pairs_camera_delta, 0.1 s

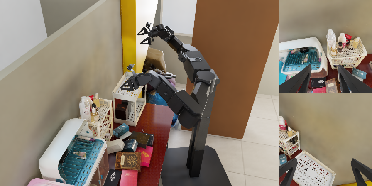R 7 -407 1919, -93 36 12, -22 -77 60, 99. L -91 -39 1487, -88 32 36, 24 -36 90, 49. Camera 1459, 0 -83 -56

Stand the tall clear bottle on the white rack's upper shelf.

L: position x=-34 y=+10 z=+12 rotation rx=+1.4 ry=+2.2 rz=-1.6 grip=+1
